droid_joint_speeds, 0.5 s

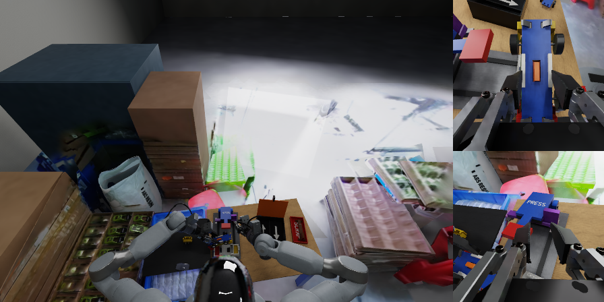R joints -12 33 -50 121 90 -13 39, 492 -58 275, 68 41 -61, 38 -91 -19, 28. L joints 10 -36 42 -97 -42 24 50, 407 52 227, -6 -74 -67, -98 -9 20, 40. Camera -68 -8 1436, 71 1 -71, 1 -100 0

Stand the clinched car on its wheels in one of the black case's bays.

[-0.28, -0.25, 0.03, -0.44, 0.01, 0.66, -1.53, 0.32, 0.09, -0.06, -0.22, 0.70, -0.68, -0.29, 0.61, 0.70]
